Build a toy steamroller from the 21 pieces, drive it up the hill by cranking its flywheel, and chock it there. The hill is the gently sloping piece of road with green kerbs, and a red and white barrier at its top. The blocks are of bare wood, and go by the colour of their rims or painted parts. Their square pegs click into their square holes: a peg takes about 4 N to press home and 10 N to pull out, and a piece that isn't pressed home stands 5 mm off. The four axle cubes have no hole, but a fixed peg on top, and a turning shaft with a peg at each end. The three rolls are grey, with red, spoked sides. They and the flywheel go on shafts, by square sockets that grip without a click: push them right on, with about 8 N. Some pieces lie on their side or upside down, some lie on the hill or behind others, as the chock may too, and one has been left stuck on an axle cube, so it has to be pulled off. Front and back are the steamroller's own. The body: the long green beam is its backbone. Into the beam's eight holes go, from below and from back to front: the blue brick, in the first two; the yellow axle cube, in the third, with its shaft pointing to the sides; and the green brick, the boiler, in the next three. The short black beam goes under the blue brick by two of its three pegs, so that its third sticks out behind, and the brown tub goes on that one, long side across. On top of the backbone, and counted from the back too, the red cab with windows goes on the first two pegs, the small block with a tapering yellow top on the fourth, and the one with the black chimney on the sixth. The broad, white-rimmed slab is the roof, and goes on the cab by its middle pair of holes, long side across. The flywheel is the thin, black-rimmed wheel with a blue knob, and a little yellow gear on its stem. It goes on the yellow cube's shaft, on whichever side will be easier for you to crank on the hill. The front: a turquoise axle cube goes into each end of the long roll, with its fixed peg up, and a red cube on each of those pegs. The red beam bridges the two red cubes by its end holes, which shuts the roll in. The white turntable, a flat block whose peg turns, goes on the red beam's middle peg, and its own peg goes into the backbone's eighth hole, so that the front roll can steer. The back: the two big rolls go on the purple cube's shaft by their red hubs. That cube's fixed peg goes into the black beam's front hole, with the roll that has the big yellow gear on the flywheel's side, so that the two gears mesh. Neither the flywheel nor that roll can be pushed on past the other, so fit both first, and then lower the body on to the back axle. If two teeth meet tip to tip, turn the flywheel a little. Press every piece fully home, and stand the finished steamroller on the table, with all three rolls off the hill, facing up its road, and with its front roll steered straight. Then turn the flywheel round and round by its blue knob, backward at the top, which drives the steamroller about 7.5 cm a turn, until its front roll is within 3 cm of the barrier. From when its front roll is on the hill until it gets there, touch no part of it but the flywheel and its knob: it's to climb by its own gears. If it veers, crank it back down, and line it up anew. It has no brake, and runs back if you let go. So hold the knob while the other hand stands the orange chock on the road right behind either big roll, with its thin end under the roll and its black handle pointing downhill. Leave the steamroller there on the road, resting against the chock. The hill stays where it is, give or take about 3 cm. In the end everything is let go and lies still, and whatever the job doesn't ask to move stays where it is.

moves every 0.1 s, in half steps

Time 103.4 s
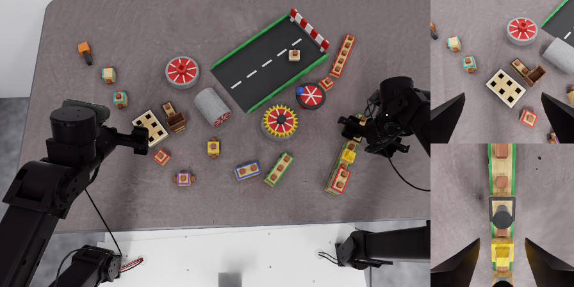C573 R595678307500600501588500453054 L448644309512573567598500483091

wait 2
R501518502
R501530502
R501530502
R502524504
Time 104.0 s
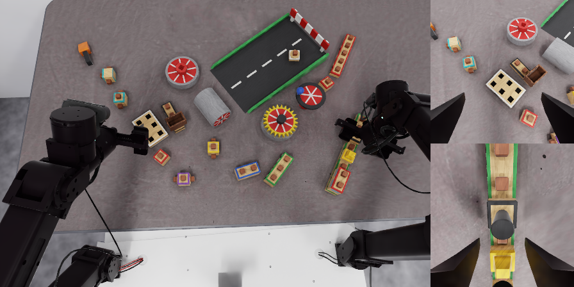C573 R596683308500600500588500453054 L448644309512573567598500483091

R502522504
R500520500
R500516500
R500516500
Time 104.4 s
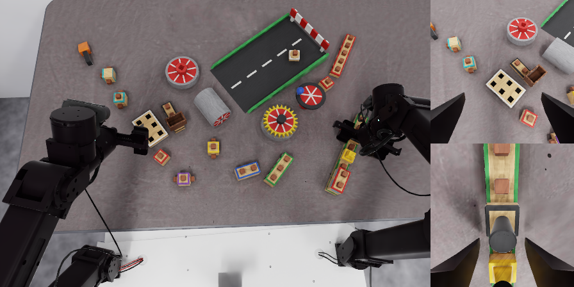C573 R596686308500600501588500453054 L448644309512573567598500483091

R500512500
R500512500
R500512500
R500510500
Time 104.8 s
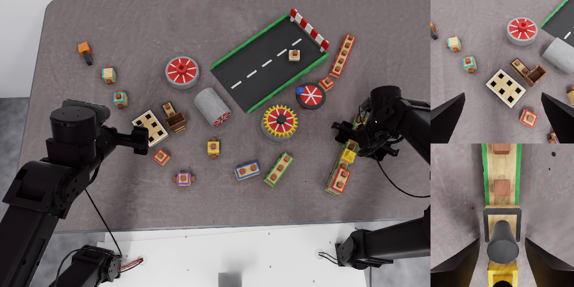C573 R596689308500600501588500453054 L448644309512573567598500483091

hold
R500500500500498500460
R500500500500498500460
R499500498498498501460
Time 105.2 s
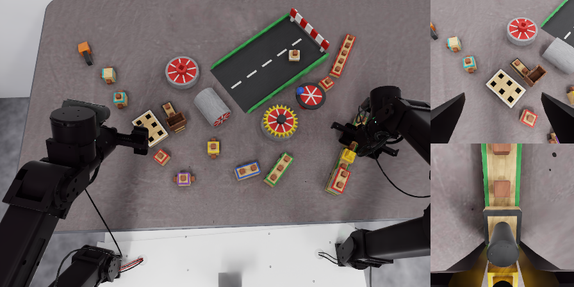C573 R596689308501600501588500453031 L448644309512573567598500483091

R499500498498500501470
R499500498500500500470
R499500498500500500470
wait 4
R500468500 L524508505498512501500
R499434503 L545516510498524501500
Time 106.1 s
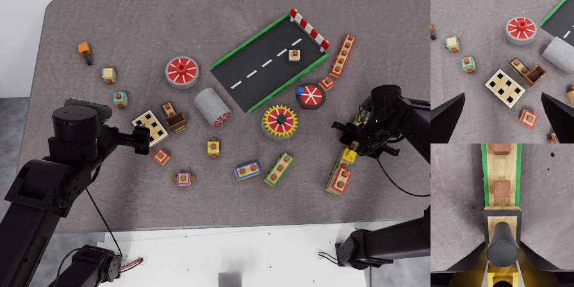C573 R596686308501600500588500453031 L450646310514573566598500479091

R461418505500502500490 L572526514496538502500
R423422501500506500490 L586530515498546501500
R386444490499510503490 L594534509498550501500
R377460483499516503490 L595532505500550500500
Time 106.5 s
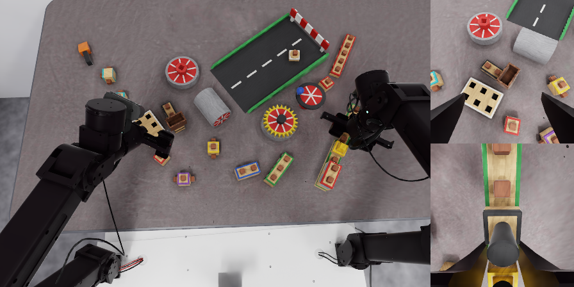C573 R581673308501600501588499452031 L465652312530576558589500453091

R377474474499518503490 L594532498500550500500
R380478469501518502490 L593536495500550500500
R383478457501518502490 L592536488502552499500
R386480447501520502490 L593534484503552497500
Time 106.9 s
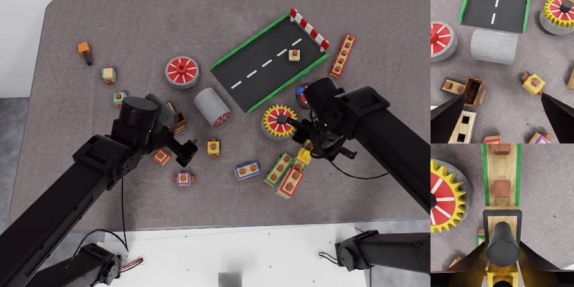C573 R557670301501600501584500446031 L482660311546576545570500428091

R404494444501520502490 L592534476503550497500
R417508445503518501490 L591536469502550495500
R455528469502512499490 L589536464502550495500
R484540493503508501490 L585538459502550495500
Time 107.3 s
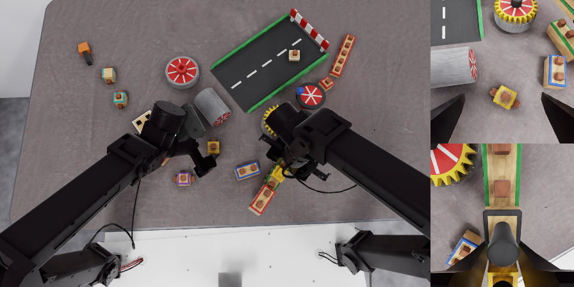C573 R544673291501600500581499441031 L498668305559575529545499411091

R499528507503506501490 L583540454504550494500
R497510508 L581538450503550492500
R497498508 L572536449503546492500
R500498504 L563534448501542493500
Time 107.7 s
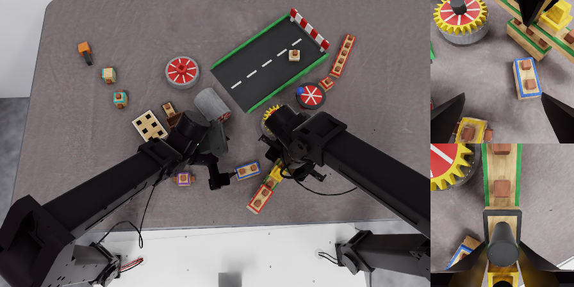C573 R544676292500600500580500439031 L512676297568572512518500402091

R500498504 L548524459501534493500
L536518466500526494500
L520508481500514496500
L511502489498508496500
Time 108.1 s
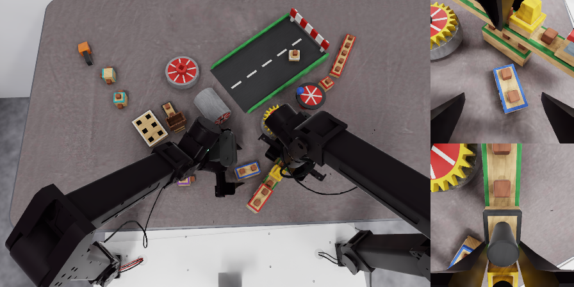C573 R544675292500600501579500439031 L517679292571571504505501400091

L504500494
L501502493
L502502495
L502502495
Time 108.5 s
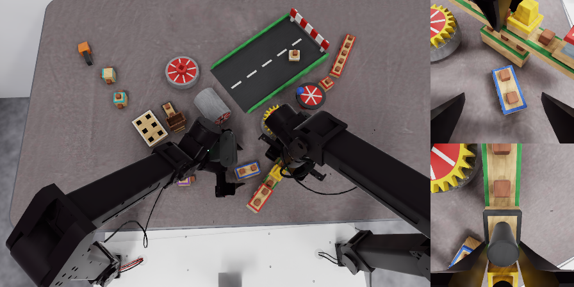C573 R544675292500600501579500439031 L518679292571570503504500400091

L500502496
hold
hold
hold
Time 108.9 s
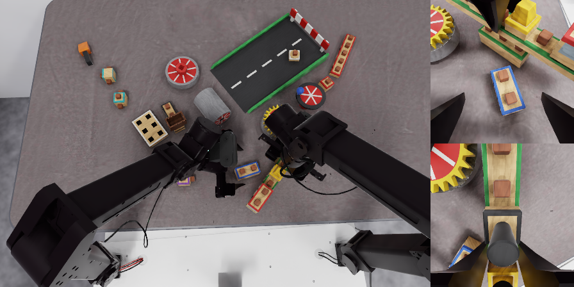C573 R544675292500600501579500439031 L518679291572570502503500400091

hold
R498506496
R497510493
R497510493499502498490
R497506497
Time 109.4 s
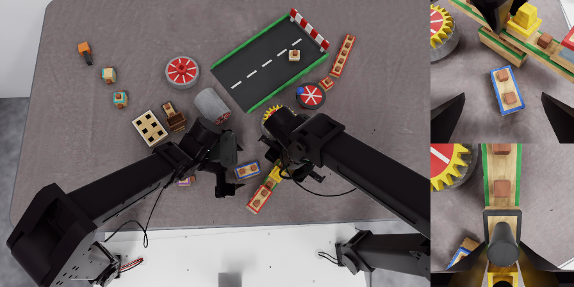C573 R544677292501600501579500438031 L518679291571570502503499400091

hold
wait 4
R500502500
R500504500
R500506500
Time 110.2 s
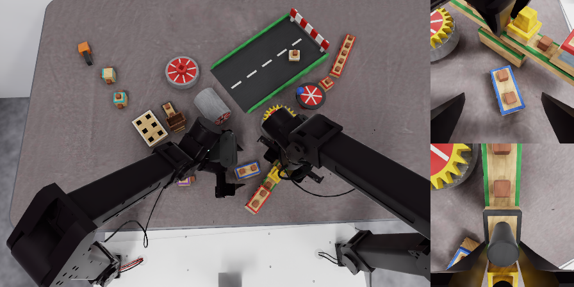C573 R544677292501600501579499438031 L518679291571570502503499400091

R500506500
R500506500
R500506500
R500506500
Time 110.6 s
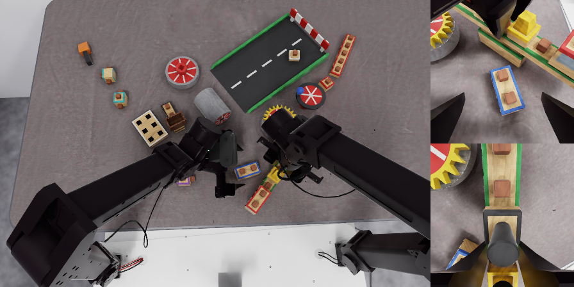C573 R544679291501600501579499438031 L518679291571570502503499400091

hold
hold
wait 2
R501508497
R504516494497500499490
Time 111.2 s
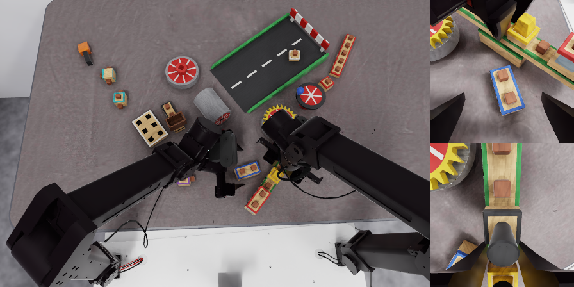C573 R544679291501600501579500438031 L518679291571570502503499400091

R505520491495500498490
R508526488492500497490
R509526485491500495490
R510526483491500495490
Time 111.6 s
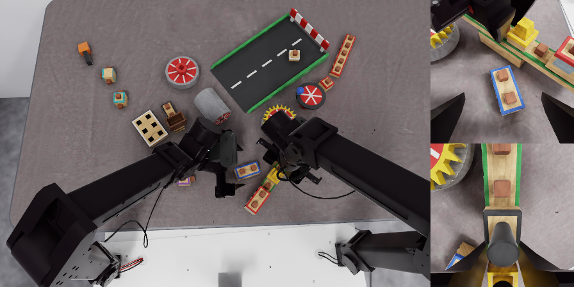C573 R544681291501600500579499438031 L518679291571570502503499400091

R510522483491500495490
R509518485492500497490
R505510491495500498490
R501502497498500501490
R500498500501500502490
R498496501
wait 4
R500500500501500502514
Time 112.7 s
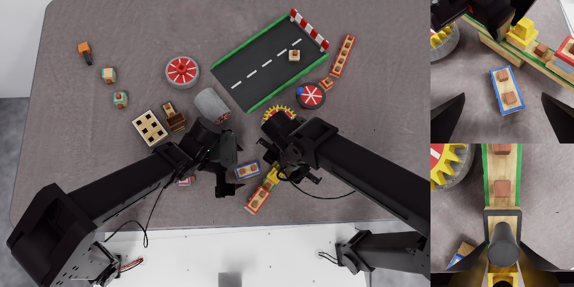C573 R544681291501600501579499438032 L518679291571570502503499400091

R500500500501500502514
R498498501501500502512
hold
hold
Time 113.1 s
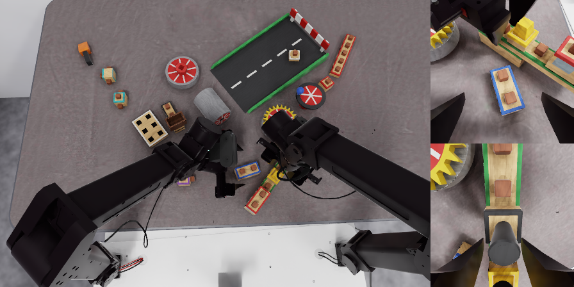C573 R544681291501600501579500438044 L518679291571570502503499400091

hold
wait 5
R500468500 L500500500500500500462
R499434503 L500500500500500500462
R518404518505498502500 L516482508492494507476
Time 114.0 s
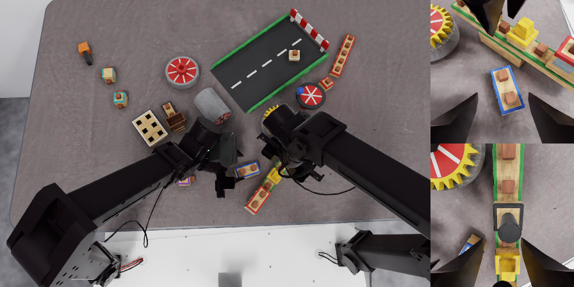C573 R543672293499600503578503438044 L518678291571570501503499400057

R541396533508496503500 L534462514484488513494
R561398540512494504500 L546440512475478523500
R570404540515492505500 L545432503467472531500
R578408533519492503500 L534430488466466538500
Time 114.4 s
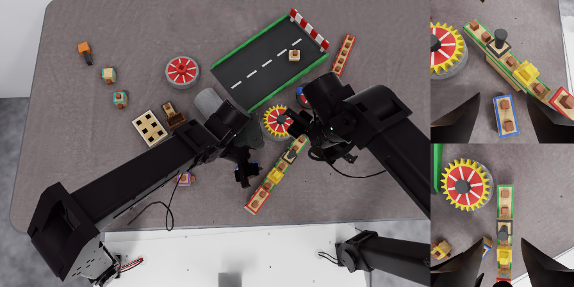C573 R554652302494599513579512439044 L528665294562578498516485402054

R581410530522490502500 L523432476467462541500
R590422520525490498500 L508440460469460545500
R598434514527490493500 L496446452472458548500
R605452503530490488500 L484470444476452553500
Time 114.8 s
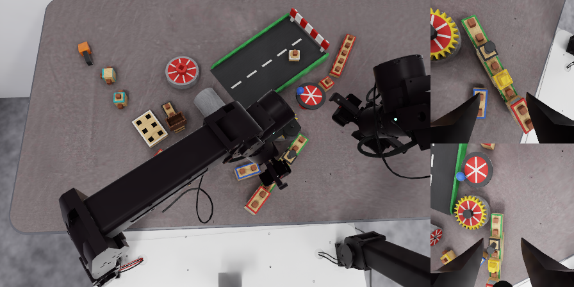C573 R573638305495595530580522444044 L533652287541591495542476413054

R608466499533488485500 L477488438481450555500
R609484492534490478500 L476528441490450554500
R607496491534490471500 L480554450498450553500
R604508484531492466500 L484572466505458543500
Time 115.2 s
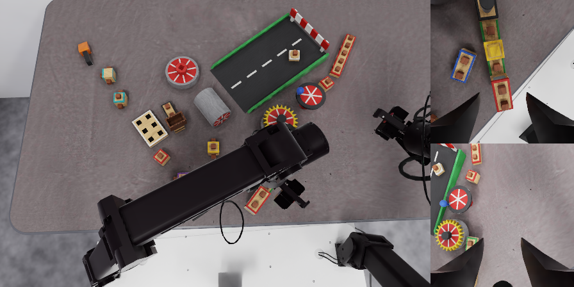C573 R594636301507588547584520450044 L531657275511599495570489430054

R600516481530492462500 L486576476510464535500
R589522479525494462500 L491566493510478520500
R577524482523494461500 L495558504507488508500
R558518487517494467500 L499532509507496501500
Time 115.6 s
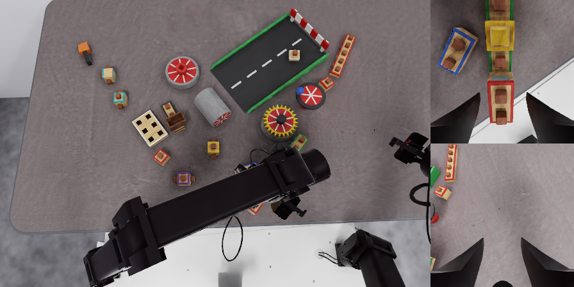C573 R610643295526578557588506452044 L529670271499600497578499438054

R542510492513496473500 L500508511506498500500
R522498502508496484500 L500496511506498500500
R509492507506496493500 L497496510
R505488511507498497500 L497496508
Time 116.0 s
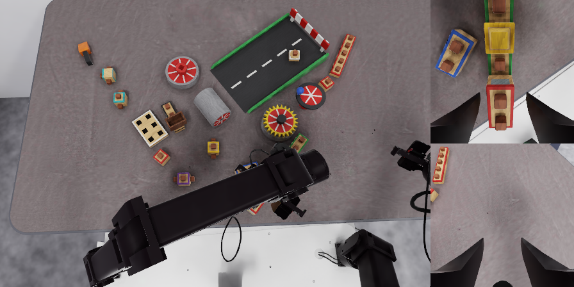C573 R614645293532574559588500453044 L529670271500600498578499438054

R502490510506498498500 L497496508
R499490509506498498500 L499496507
R499492509 L500498504
R500492506 L499500503
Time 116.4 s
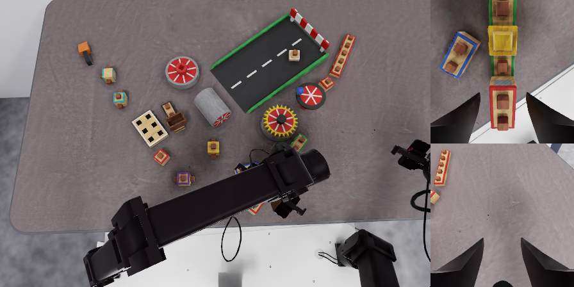C573 R614644294532573561589500453044 L529670272500600500579500438054

R500496504
hold
hold
hold
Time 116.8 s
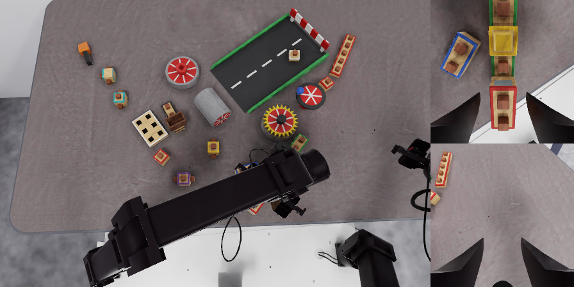C573 R614644294532572561589500454044 L529670272500600500579500438054

hold
L499518498
L499530498
L503528501
L505524502
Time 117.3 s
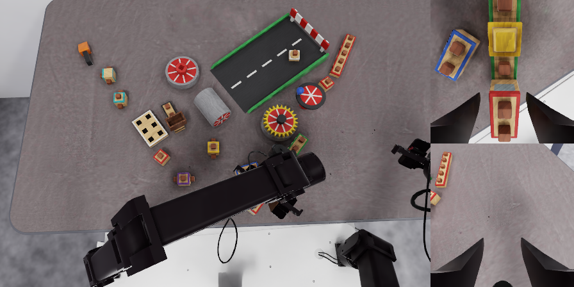C573 R614644294532572561589500454044 L529674272499600500579501439054

L505522502
L503520501
L503520501
L503520501
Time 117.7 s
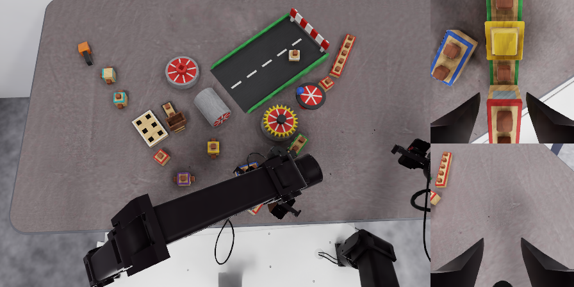C573 R614644294532572561589500454044 L529678272499600500579501439054

L503514501
L503514501
L503516501
L503514501
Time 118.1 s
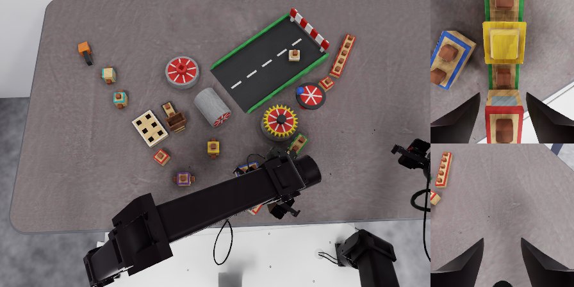C573 R614644294532572561589500454044 L529680272500600500579500439054

L503508501
L502504499
L502504499502502499460
L501504502502502499460
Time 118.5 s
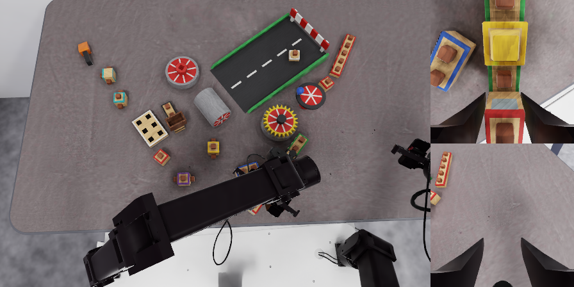C573 R614644294532572561589500454044 L529681272500600501579501439036

L501502502500500500460
L501500502500500500469
L502500499500500500469
L502500499500500500469
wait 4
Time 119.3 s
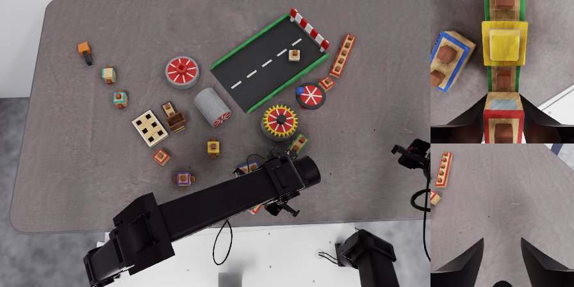C573 R614644294532572561589500454044 L529681272499600501579501439031

R469500504495496504540 L503470501
R438500508492492507540 L503438503
R406500503488488507534 L484424524502514499490
R393502498485488506515 L462430544501528502490
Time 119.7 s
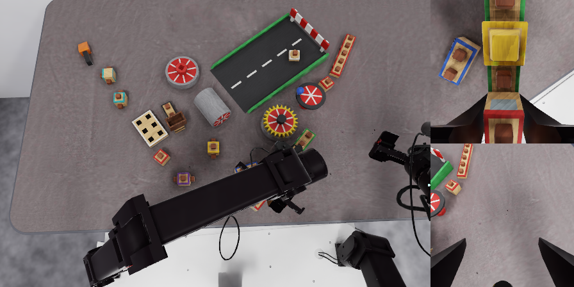C573 R599643297522576561593502464089 L528671275500600501576501435031

R389500498489486500505 L443450562499540503490
R392500499493484494500 L439466568501546502490
R394500504501484491500 L438478564500550500490
R395500508507484491500 L436484560500552500490
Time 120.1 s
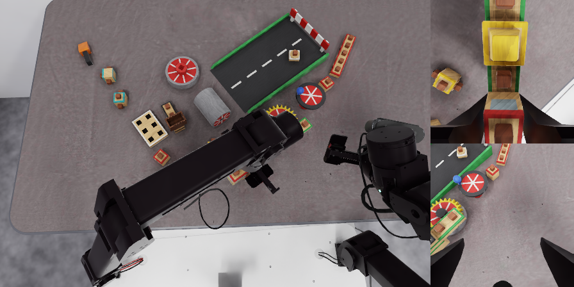C573 R575643298513577562598498482091 L516665289499600501557501418031

R395502508514484492500 L433486558500554500490
R395504508517484495500 L432488556500556500490
R394508504518484497500 L430490550499556498490
R392512501519484499500 L428492546499556498490
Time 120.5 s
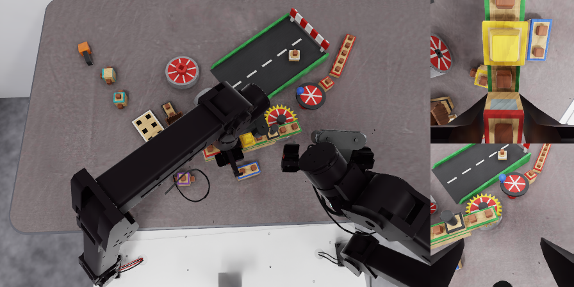C573 R552645298504572569600497498091 L502664300498600501529501404031

R391518492520484501500 L434498540499552498490
R391522488520484501500 L443504536498548496490
R396530478520484502500 L469520519498532496490
R398536472519484505500 L491534504500518496490
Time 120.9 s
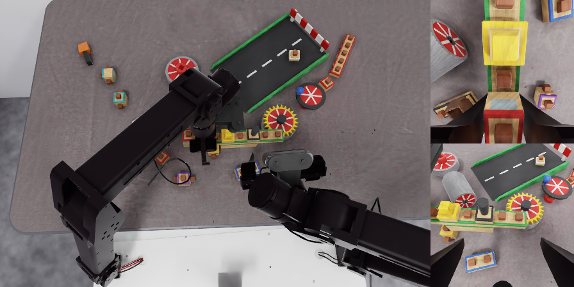C573 R530652293492565576599498513091 L491667307497600500507501400031

R404542466519484505500 L507522495500508494490
R404546461517484506500 L509504496500504494490
R419548460517486506500 L509494496500502494490
R430548461516488507500 L509494494
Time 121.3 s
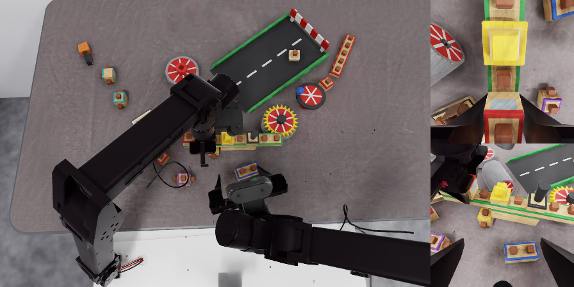C573 R512662284479558579596500526091 L491670307497600501504501400031

R453538469513492506500 L509494494
R468530479510496504500 L507494495
R486514493508500503500 L507496495
R501504502506502500500 L507496495
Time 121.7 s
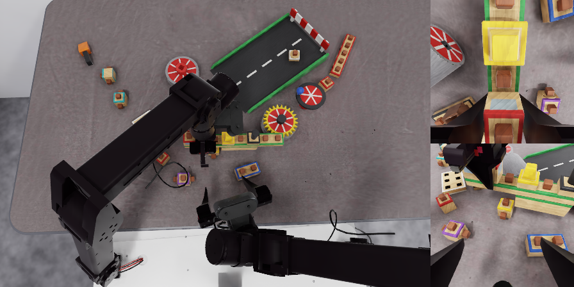C573 R505667279472554579595503531091 L492669306499600501504501400031

R507498506506504498500 L503498497
R509498505506504498500
R509498505505504496500
R509498505505504496500
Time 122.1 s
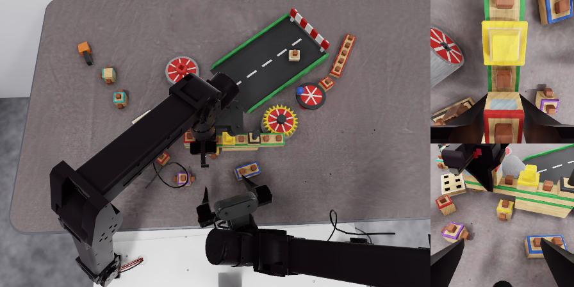C573 R506667280473554580595503531091 L492669306499600501504501400031

R506500504
R505502502
hold
hold
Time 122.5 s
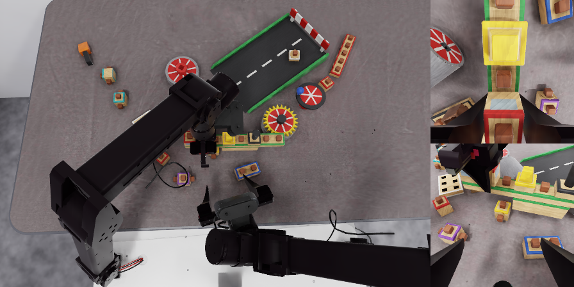C573 R506667280474553581596501530091 L492669306500600500504501400031

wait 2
L500504500
L503508501501500497490
L501518502
L499524503
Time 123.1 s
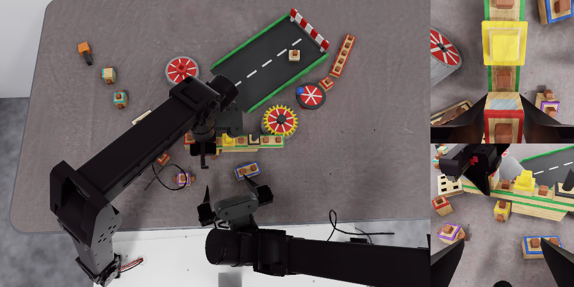C573 R506667280475553581596501530091 L492671306500600500504500400031

L500524504
L500512504
L500510506
L499514503
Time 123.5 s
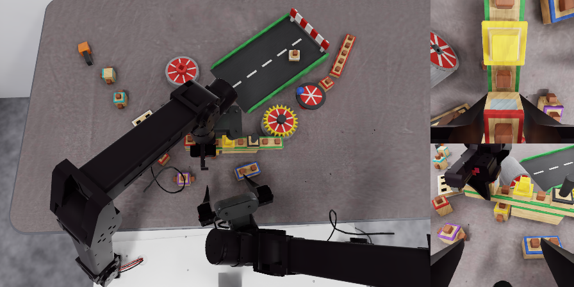C573 R506667280475553581596501530091 L492674306500600501503501400031

L499518503
L499518503
L500514504
L500508504
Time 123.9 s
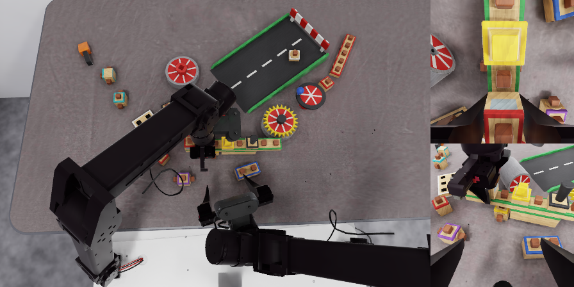C573 R506667280475553581596501530091 L491676306501600501503501400031

L500506504
L499504503
L501504502
L501504502
L499504503
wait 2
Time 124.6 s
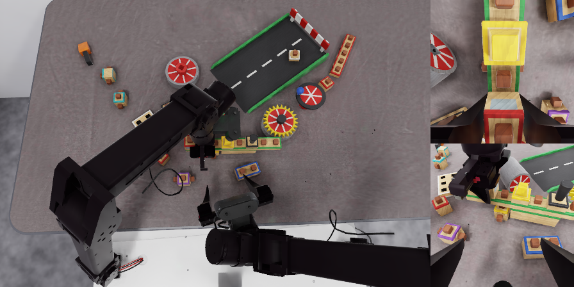C573 R506667280475553581596501530091 L491676306501600501504501400031

hold
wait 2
L496502500
L492504501
L492504501
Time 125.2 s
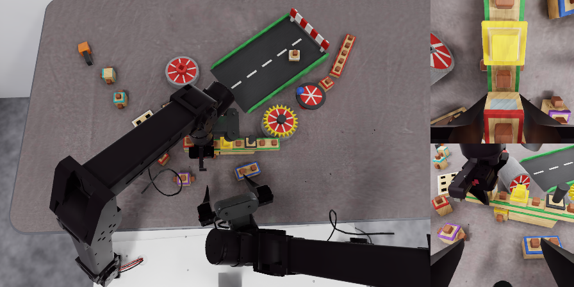C573 R506667280475553581596501530091 L490678306500600500504500400031

L496502502
L498502501
L498502501
L496500502
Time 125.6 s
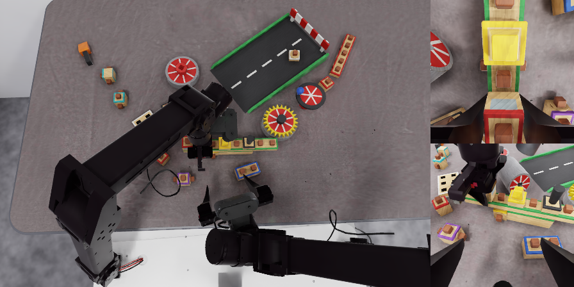C573 R506667280475553581596501530091 L490679306500600500504500400031

L496498500
L496496500
L496496500
L496498500
